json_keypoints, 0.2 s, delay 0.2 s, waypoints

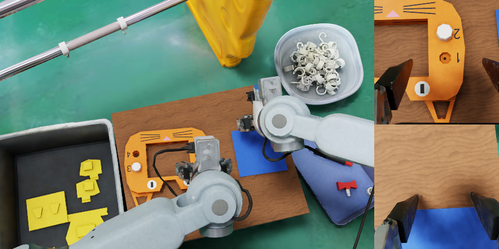R 463 -192 163, 34 -3 -94, -7 -100 1, 62. L 375 -31 220, 46 -6 -88, -13 -99 0, 78. Camera 114 61 1193, 35 -8 -94, -21 -98 0
{"right": {"points": [422.1, -188.2, 275.6, 466.1, -151.3, 162.6, 460.0, -233.1, 163.2]}, "left": {"points": [318.8, -23.8, 326.0, 368.1, -79.5, 219.9, 381.0, 17.6, 220.1]}}

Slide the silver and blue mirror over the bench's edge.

{"right": {"points": [421.9, -186.9, 270.3, 465.6, -149.9, 157.2, 459.6, -231.3, 157.7]}, "left": {"points": [319.2, -22.8, 325.8, 368.5, -78.8, 219.7, 381.2, 18.8, 219.8]}}
